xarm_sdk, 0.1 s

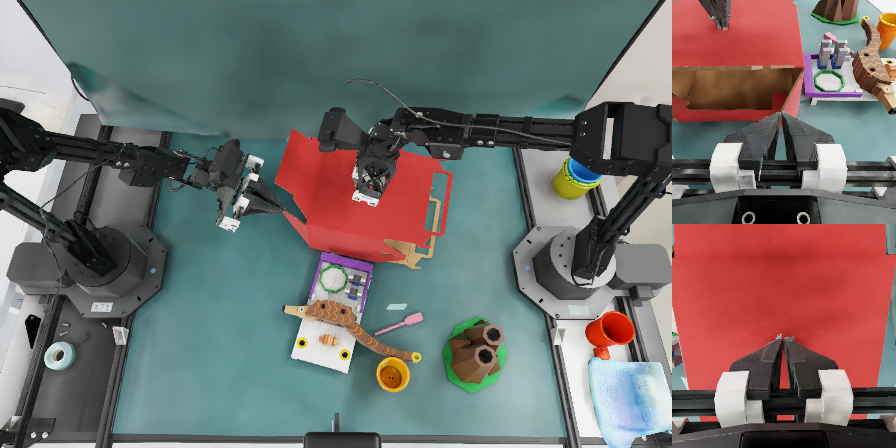R 142 -44 139, 7 27 -96, 97 -23 1, 0. L 99 124 110, -22 -88 -42, -97 25 -1, 0. Camera -304 -1 906, 42 1 -91, 0 -100 -1
right.set_servo_cartesian([142.4, -44.4, 138.7, 179.6, -16.5, 76.9])
right.set_gripper_position(0)
left.set_servo_cartesian([99.1, 124.5, 109.8, -178.7, -64.9, -105.8])
left.set_gripper_position(0)

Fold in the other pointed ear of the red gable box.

right.set_servo_cartesian([143.4, -48.0, 128.6, 179.5, -14.7, 76.6])
left.set_servo_cartesian([114.9, 100.4, 106.8, -180.5, -64.8, -104.2])
